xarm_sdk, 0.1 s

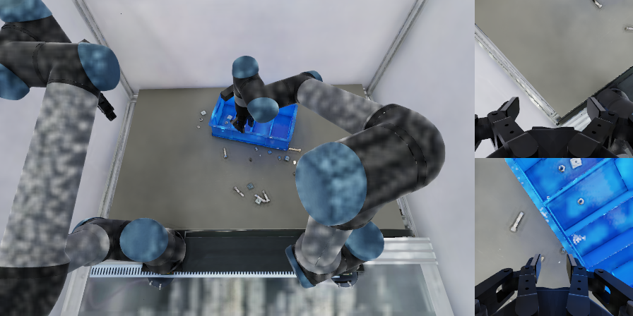R 431 9 158, 0 -1 -100, 66 -75 1, 35. L 314 409 415, 1 -2 -100, -64 -77 1, 85. Camera -150 12 967, 48 3 -88, 0 -100 -4
right.set_servo_cartesian([431.4, 8.9, 157.8, 179.7, 0.2, 41.4])
right.set_gripper_position(346)
left.set_servo_cartesian([313.6, 409.3, 415.2, 179.5, -0.8, -39.8])
left.set_gripper_position(849)

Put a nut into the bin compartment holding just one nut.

right.set_servo_cartesian([423.4, 9.4, 153.8, 179.6, 0.1, 41.2])
right.set_gripper_position(345)
left.set_servo_cartesian([313.6, 409.2, 415.4, 179.5, -0.8, -39.8])
